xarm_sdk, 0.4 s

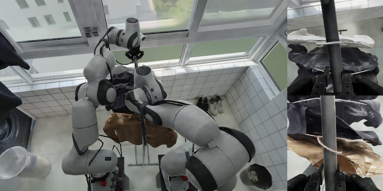R 335 -27 1359, 0 4 -100, 1 -100 -4, 24. L 729 -2 1343, 2 -1 -100, -2 -100 1, 25. Camera -142 -19 2300, 50 -3 -86, -6 -100 0
right.set_servo_cartesian([335.2, -27.2, 1358.8, -177.5, 0.2, 0.5])
right.set_gripper_position(232)
left.set_servo_cartesian([729.4, -2.2, 1343.4, 179.6, -1.4, -1.2])
left.set_gripper_position(240)

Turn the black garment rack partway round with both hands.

right.set_servo_cartesian([330.6, -16.2, 1350.4, -175.5, -0.3, -0.6])
right.set_gripper_position(3)
left.set_servo_cartesian([728.5, -12.4, 1329.7, 178.3, -0.1, 0.2])
left.set_gripper_position(1)
